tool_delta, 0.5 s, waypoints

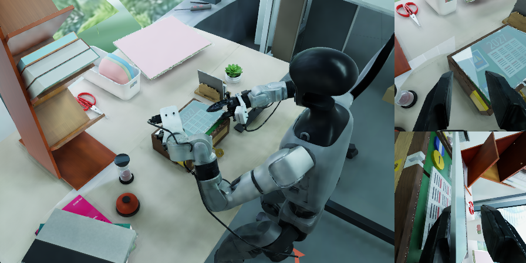R 46 900 842, -94 19 -30, -26 -94 23, 29. L -79 831 715, -23 54 81, 96 -1 28, 34. Camera 1012, 0 76 65, 100 0 0

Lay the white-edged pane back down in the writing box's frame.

R500493499524499535505 L500500500500500500499
